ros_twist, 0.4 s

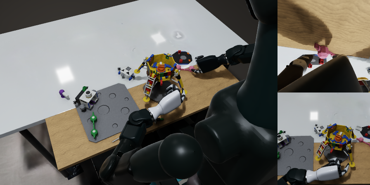R 499 -277 40, 62 18 -76, -27 96 0, 43, tips -28 49 215, -21 106 209, -28 67 143, -46 80 131, -69 89 130. L 353 -64 124, 54 -81 -22, -64 -57 52, 40, tips 6 62 219, 0 121 214, 16 73 153, 34 84 140, 58 94 142. Camera -140 383 901, 56 -28 -78, -45 -89 0

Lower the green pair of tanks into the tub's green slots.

right_twist: {linear: {x: 0.000, y: 0.000, z: 0.000}, angular: {x: 0.00, y: 0.00, z: 0.00}}
right_gripper: {position: 0.048}
right_thumb: {thumb_x: 0.000, thumb_y: 0.000, thumb_z: 0.000}
right_index: {index_x: 0.000, index_y: 0.000, index_z: 0.000}
right_middle: {middle_x: 0.000, middle_y: 0.000, middle_z: 0.000}
right_ring: {ring_x: 0.000, ring_y: 0.000, ring_z: 0.000}
right_little: {little_x: 0.000, little_y: 0.000, little_z: 0.000}
left_twist: {linear: {x: -0.021, y: 0.126, z: 0.002}, angular: {x: 0.19, y: 0.10, z: 0.03}}
left_gripper: {position: 0.048}
left_thumb: {thumb_x: 0.000, thumb_y: 0.000, thumb_z: 0.000}
left_index: {index_x: 0.000, index_y: 0.000, index_z: 0.000}
left_middle: {middle_x: 0.000, middle_y: 0.000, middle_z: 0.000}
left_ring: {ring_x: 0.000, ring_y: 0.000, ring_z: 0.000}
left_little: {little_x: 0.000, little_y: 0.000, little_z: 0.000}
